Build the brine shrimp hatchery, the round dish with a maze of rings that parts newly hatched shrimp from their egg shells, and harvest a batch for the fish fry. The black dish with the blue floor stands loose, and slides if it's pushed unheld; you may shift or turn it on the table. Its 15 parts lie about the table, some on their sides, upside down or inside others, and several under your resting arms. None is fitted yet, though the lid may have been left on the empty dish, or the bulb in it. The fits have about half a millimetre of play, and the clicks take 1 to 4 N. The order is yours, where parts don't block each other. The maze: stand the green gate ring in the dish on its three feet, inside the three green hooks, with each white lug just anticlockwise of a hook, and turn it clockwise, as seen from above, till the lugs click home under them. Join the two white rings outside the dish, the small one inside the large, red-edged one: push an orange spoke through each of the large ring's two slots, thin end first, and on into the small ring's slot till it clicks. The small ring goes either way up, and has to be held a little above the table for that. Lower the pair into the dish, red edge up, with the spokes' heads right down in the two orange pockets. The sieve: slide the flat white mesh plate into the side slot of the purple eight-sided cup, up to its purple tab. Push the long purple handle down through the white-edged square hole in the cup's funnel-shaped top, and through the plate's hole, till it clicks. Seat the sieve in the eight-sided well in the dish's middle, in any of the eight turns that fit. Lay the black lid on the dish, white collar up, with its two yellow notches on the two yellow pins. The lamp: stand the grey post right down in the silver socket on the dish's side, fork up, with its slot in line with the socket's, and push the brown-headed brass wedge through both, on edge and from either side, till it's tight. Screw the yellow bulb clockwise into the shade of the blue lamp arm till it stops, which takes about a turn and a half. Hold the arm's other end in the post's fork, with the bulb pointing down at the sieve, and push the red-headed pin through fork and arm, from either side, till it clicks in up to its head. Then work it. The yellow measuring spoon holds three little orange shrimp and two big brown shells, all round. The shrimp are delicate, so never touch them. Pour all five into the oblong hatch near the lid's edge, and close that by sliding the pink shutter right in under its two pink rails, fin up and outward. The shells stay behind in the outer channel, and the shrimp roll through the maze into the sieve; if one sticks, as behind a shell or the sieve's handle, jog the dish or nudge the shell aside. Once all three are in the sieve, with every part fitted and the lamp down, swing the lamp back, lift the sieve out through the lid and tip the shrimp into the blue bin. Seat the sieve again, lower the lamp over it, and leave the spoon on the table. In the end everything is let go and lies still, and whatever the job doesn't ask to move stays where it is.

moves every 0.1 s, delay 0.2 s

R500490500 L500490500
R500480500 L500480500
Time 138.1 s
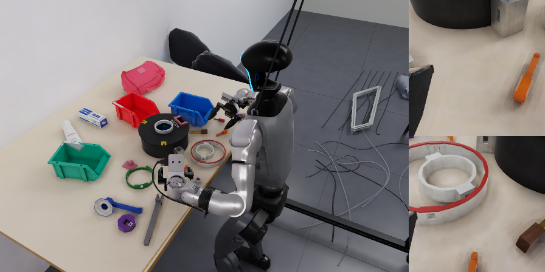C540 R510706516435530431427499568082e580687524 L472709459488535593599509509082e519687401

R507472506499504500500 L498471490501497497500
R514470513498509500500 L495469480502493494500
R526470524497517500500 L492469464503488490500
R532469533497522502500 L489468454505484487500
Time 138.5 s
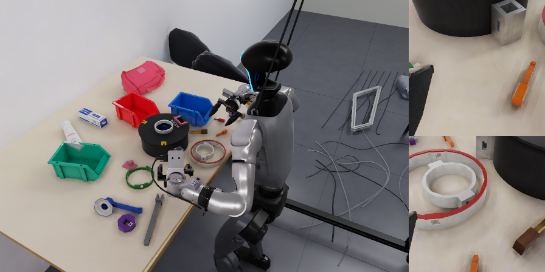C540 R512701517433531432429500570082e583684524 L472703457487536592599507511082e520685398

R538468537497526503500 L489467447506481487500
R539467537499527504500e536479473 L489467444507479487500
R543468534499529504500 L493466443508479488500
R545469533499529504500 L495465443508478489500
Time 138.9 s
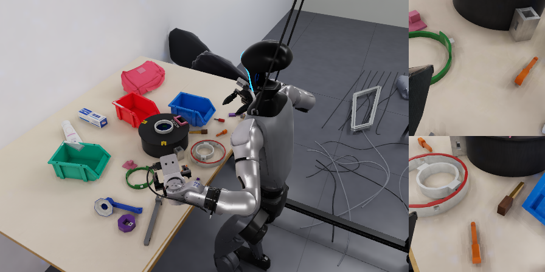C540 R525693527418530451451505587082e596677518 L469694441475536590595491530082e524678393

R548470530500530504500 L499465443509478490500
R550471527500529504500 L502465444509477490500
R552472522500530503500 L506464444509476491500
R553472519500530502500 L509463445509475492500
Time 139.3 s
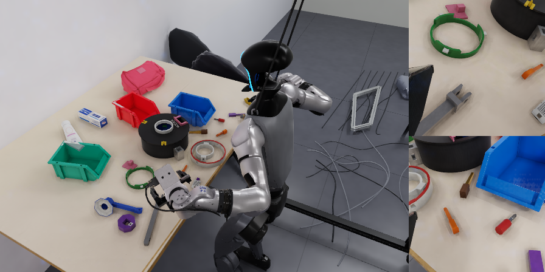C540 R539685537406527479480506598082e605672507 L468686423459534585583477550082e530672390

R544476514500525501500 L509467455507479494500
R534480510501519501500 L509473464506483496500
R520488505500511500500 L505483480504490498500
R511494503500505500500 L503490490502495500500
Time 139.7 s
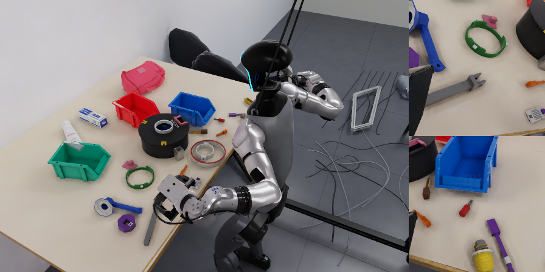C540 R558677544404525516518507598082e610668492 L471674404440534572562462569082e536664389

R504498502 L501495496
R504499502 L501497497
R503499501 L501498497
R503499501 L501498497
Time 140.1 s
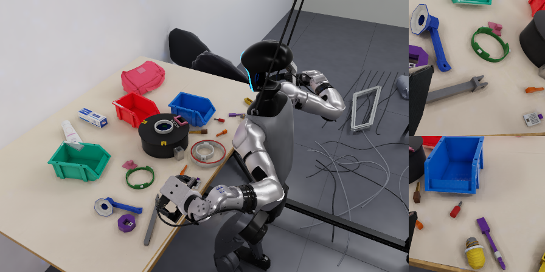C540 R561675545405524521524507597082e610667490 L471672401436533570558460572082e537662389

R503499500 L501498497
R502499500 L500499498
hold
hold
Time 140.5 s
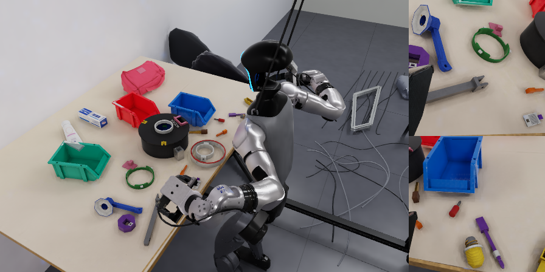C540 R561675545406524522524507597082e610666490 L472671400435533569557460572082e537662389

hold
R479509498499498500500 L491514514497508501460
R457519495498495500500 L483529529493516502460
R440525490497491500500 L478541539489522502474
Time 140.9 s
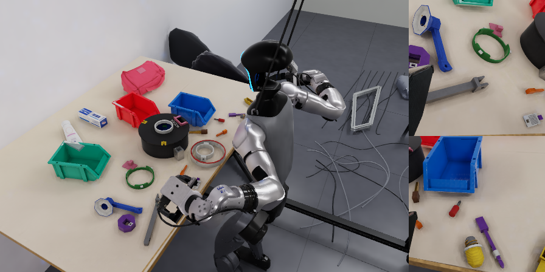C540 R561675545406524522525507597082e610667490 L471671400436532570558460571075e536662389

R438527487497491498500 L478544541486522502493
R439527486497492497500 L480544542485523501500
R439526484497493496500 L481543542483523501500
R438524481497493495500 L483542543481523501500
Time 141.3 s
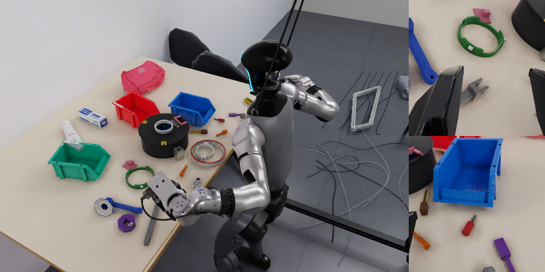C540 R542681543404523514517510598082e607672497 L464682414452537580575469559042e527667389

R438523479497492494500 L484542543480523502500
R439521476497492493500 L487539542478523502500
R441520474497493492500 L489537540477523502500
R442519471498493490500 L492535537475522502500
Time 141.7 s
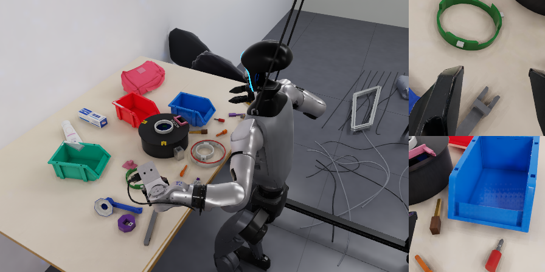C540 R523687539404527507510511599082e602678509 L458694428471550582588480543042e515668391

R442518470499492488500 L493534535475521503500
R446518470500492486500 L496532532473520503500
R449517470500493484500 L497531531473520504500
R455515470502493484500 L499526524476516503500
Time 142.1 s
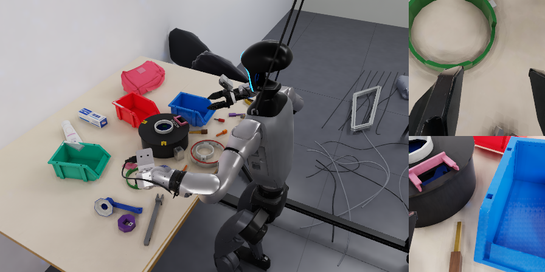C540 R498691531406535499503512599082e582683525 L453704446492570571598494517042e499668400

R458512470503493484500 L499520517480513503500
R461509472505494484500 L498512505487507503500
R460504472506494485500 L497504501493503503500
R461502471508495484500 L497499499497501502500
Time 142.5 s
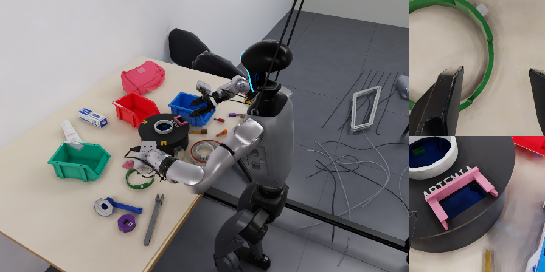C540 R481694521413550493498511599082e558684530 L453712455501584554600499500042e491669408

R462499471510495484500 L496496501499501503500
R469499475510496486500 L496495502499502503500
R477499481509498488500 L496495502500502503500
R487498490507499493500e480479494 L497496502
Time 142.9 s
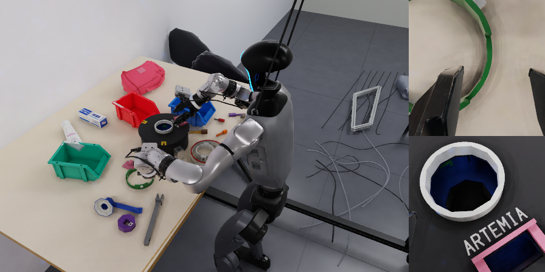C540 R468694511423563490493508599082e537679527 L454714454502586551600498499042e490670409

R493494496505499498500e491485500 L498498500
R496492500504499502500 L498498500
R495489498503498503500 L498499500
R495488499503498503500
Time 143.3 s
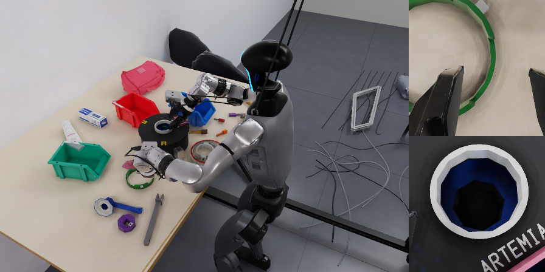C540 R464697507432573493493503600082e529673524 L453713455501586551600501498042e490670410

R495488499503498503500
R497491500503499503500
R498495500
R499496500
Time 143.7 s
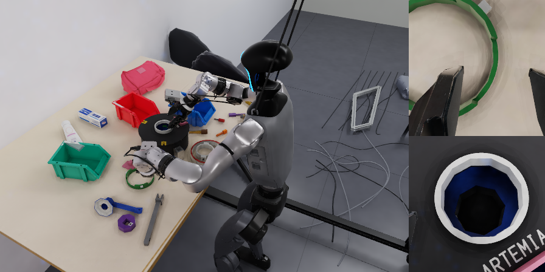C540 R463695507431572493492502600082e528672524 L452713455500586551600501498042e489669410

R499497501
R499498501
hold
hold
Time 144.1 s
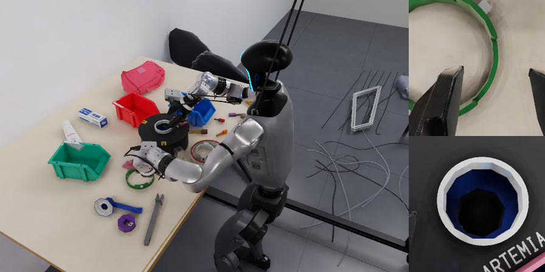C540 R463694506430571493491501600082e528672524 L452713455500586550600501498042e489669410

hold
hold
R496506500 L501506502500500500477
R494511500 L501511504500500500477
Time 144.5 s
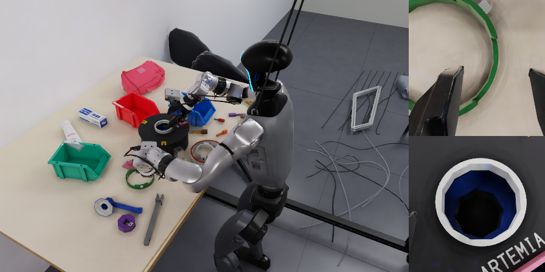C540 R463694507430571494492500600082e528672524 L452713455500586550600501498042e489670410

R493512501 L500512504500500501487
R495512500 L500512503
R496511499 L500511502
R496511499 L500510502
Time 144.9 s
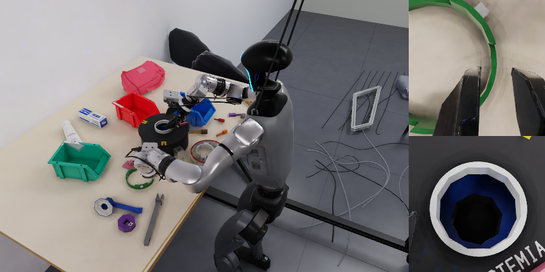C540 R461696507429570494492499600082e528672523 L453716456501586551600501497019e489671411

R498509499 L500507501
R498509499 L501507501
R498510498 L501508502
R497511499 L501510502
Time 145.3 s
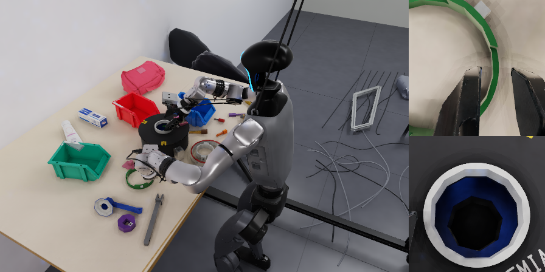C540 R459698507429570495492499600082e528672523 L453718457501586551600501497019e489673411

R499509499 L500507501
R500507499499501499460 L500504500499500499480
R501505498499501499460 L500502499499500499480
R501505500500501499460 L501501500500500500493
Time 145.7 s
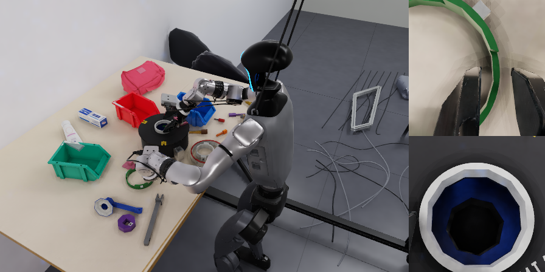C540 R458700507429570494491499600077e528673523 L453721458500586551600501497013e489674412

R501505500500501499460
R501505500500501499460
R501504500
R502504500
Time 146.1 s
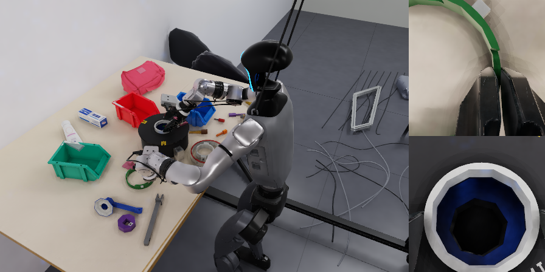C540 R458700507429570494492500600072e528673522 L453721458500586550600501497004e489674412

R502504500
R502504500
R502504500
R502504500
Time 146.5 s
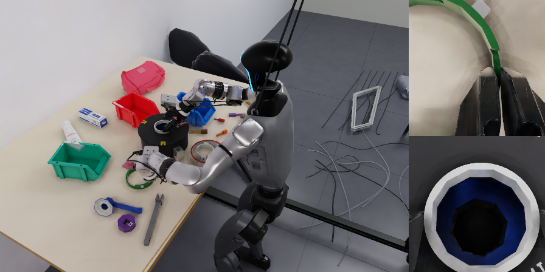C540 R458700507429570495492500600072e527673522 L453721458500586550600502497004e489674412

R502504500
R502504500
R502504500
R502504500
R502504500
R502503500
R502504500
R502504500
R502492500 L501490500
R502481500 L501479500500500499496
R504476508500501499490 L508466509505501495496
R504473514 L513458519511502492496
R507478524499503503490 L523454528517503486496
R509482531499504503490 L529451532520504482496
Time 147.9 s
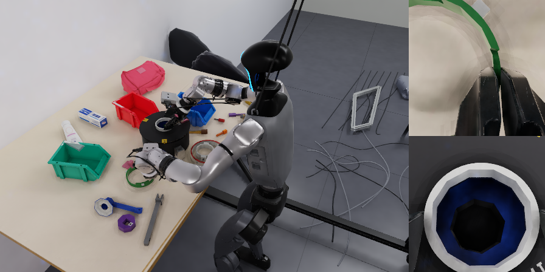C540 R460697508431572496493499600072e527671523 L455715457503586550600497498004e489671411

R511485531497504504490 L530451532521504482496
R513488535498504503490 L529454530521504482496
R515488536498505503490 L529456529521504482496
R516488537499506503490 L529455529522505482496
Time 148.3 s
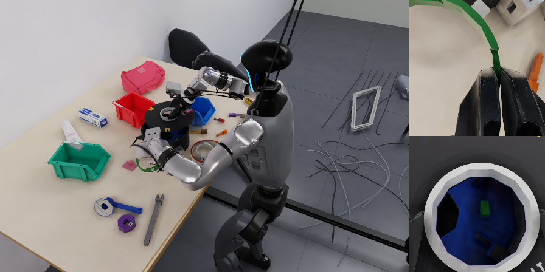C540 R464694521431572502501499600072e532669528 L464701466522572566597476494004e488670411

R517489539500507503490 L528457528522504482496
R518489540500507503490e524488515 L526459527522504483496
R518489540500508503490e524488514 L521466525520503485496
R519491539499508503490 L518472522518503486496
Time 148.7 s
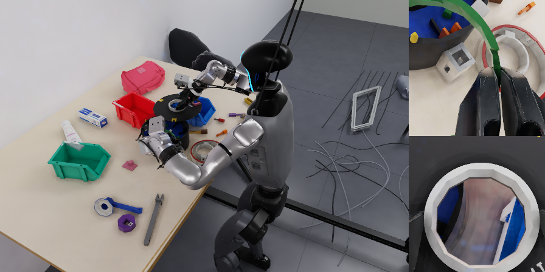C540 R471693535431572507510499600072e540668534 L474689475538548579589457483004e488672413

R520493534498508503490 L516477523518502485496
R521492539499509503490 L515479525518502484496
R522490540500510504490 L514481528520501481496e504521520
R522489542500510504490 L512482530520500479496
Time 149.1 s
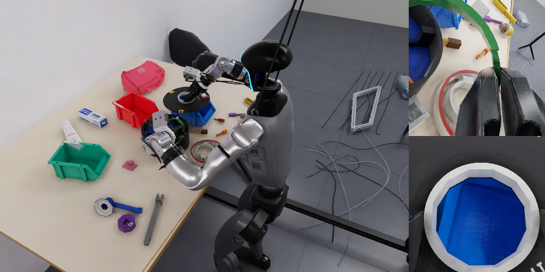C540 R479693548433573514519499598072e548665538 L479682482546527585580446474004e488677417

R524490541500510504490 L511483532521500477496
R524489541500511505490 L511484533521500476496
R525491539500511505490 L510485533520499475496
R524491537500510505490 L510485532520498474496
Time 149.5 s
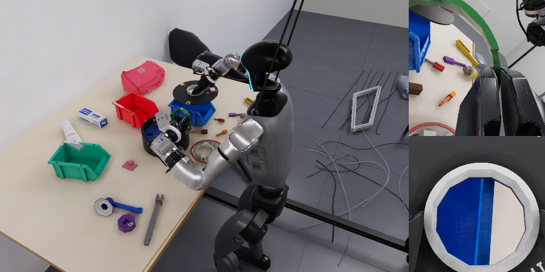C540 R490693564435573523533499594072e556662539 L485678494548491587561432459004e492687426

R522492535501509505490 L508485526516498479496
R521493533501508505490 L506487520513499484496
R519495528501507504490 L504489511508500492496
R517496525501506504490 L503491506505500497496
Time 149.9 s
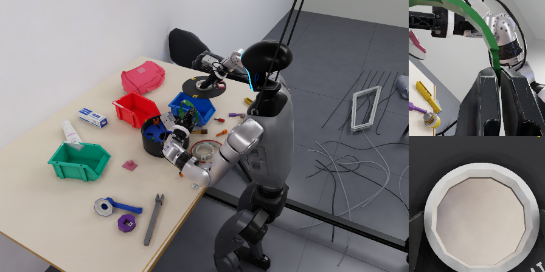C540 R498694574437572529543501590072e561661540 L488676503539463584542426448004e498694436

R514498520502505503490 L503492503504501500496
R513498519502505503490 L504491502504501501496
R510498516502504503490 L505491502504502501496
R509498514502504502490 L506491502504502501496
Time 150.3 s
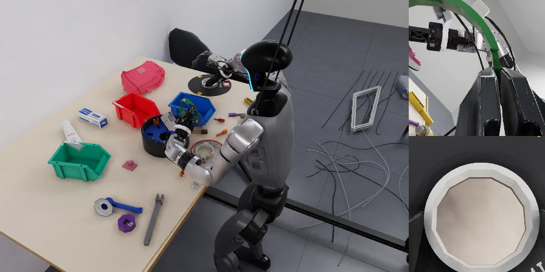C540 R504696582438571534549502587072e563660540 L488675506534458584538425446004e500696438

R508499512502503502490 L505492502503502501496
R507499511502502502490 L503495501
R507500511502502502490 L502497501
R506500511502502502490 L501499500
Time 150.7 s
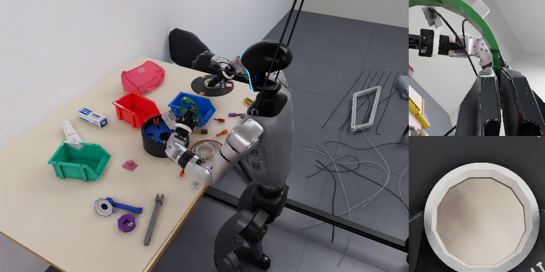C540 R507698585440571536553502585072e564661540 L489674506535455582537426444004e500696438

R508509510502503501490
R509517510502503501490
R511528509502503501490
R512532510503503501490
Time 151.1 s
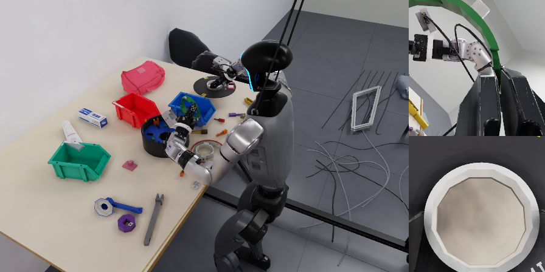C540 R511703588441571538555501584072e565663539 L489673506536455582537427443004e500695439

R508526508503502502490
R503516508503501502490
R499506507503501502490
R500503506
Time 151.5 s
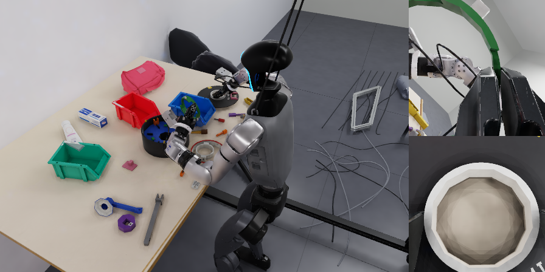C540 R514716589443572540557500582072e566669538 L489673506536455582537427443004e500695439

R500500504
R501500503
R501500503
R502500503
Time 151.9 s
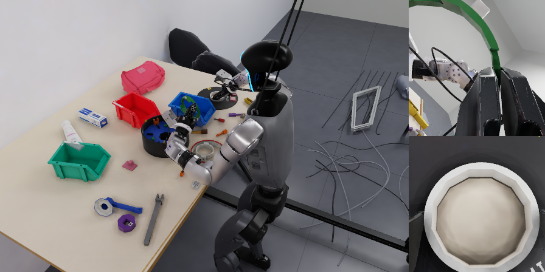C540 R514718589442570541558500582072e565671538 L489673506536455582537427443004e500695439

R502499502
R502499501
R502500501
R502500502
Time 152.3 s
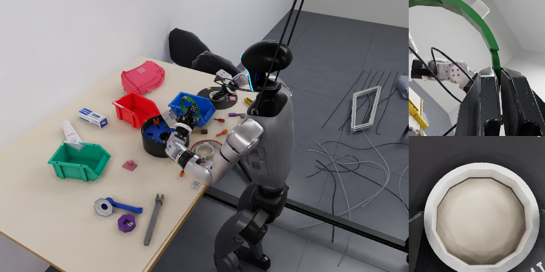C540 R514718590441570541557500582072e564671538 L489673506536455582537427443004e500695439

R502499502
R502499502
hold
R502500501
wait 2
R502500501
R502500501500500500514
R501500501500500500511
R501499500500500500509
R497497500
R496497499
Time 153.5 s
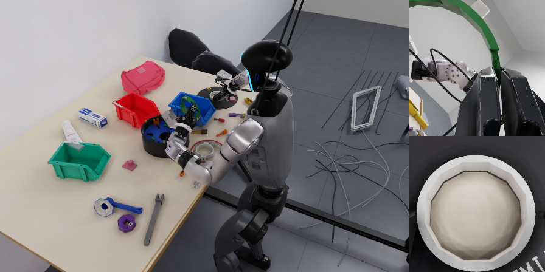C540 R515719590443571542558499581081e564671538 L489673506536455582537427443004e500695439

R496497499
R496498499
R501488497
R505479495
R500474485498495506460
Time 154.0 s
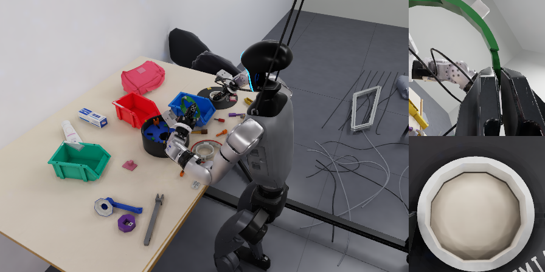C540 R515718590443570542558498582081e565670538 L489673506536455582537427443004e500695439

R491473477497491510460
R480471468497485517460
R471467463497480522478
R470467461498479524490
